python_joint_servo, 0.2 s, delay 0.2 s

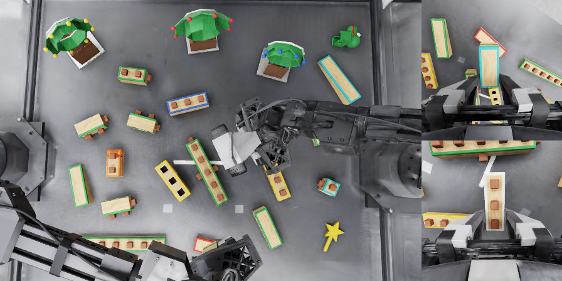R joints -13 6 33 13 41 -49, 48 -99 48, -13 21 -97, 89 46 -1, 31. L joints -20 34 -32 0 88 43, -171 -23 147, 0 1 -100, -47 88 0, 31. Camera -7 -11 712, 9 -1 -100, 2 -100 1
right.servo_j([-0.226, 0.112, 0.571, 0.223, 0.711, -0.854])
right.gripper.move(0.031)
left.servo_j([-0.344, 0.589, -0.560, 0.002, 1.545, 0.745])
left.gripper.move(0.031)

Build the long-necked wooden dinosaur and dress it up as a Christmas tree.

right.servo_j([-0.223, -0.097, 0.718, 0.202, 0.748, -0.784])
right.gripper.move(0.000)
left.gripper.move(0.000)
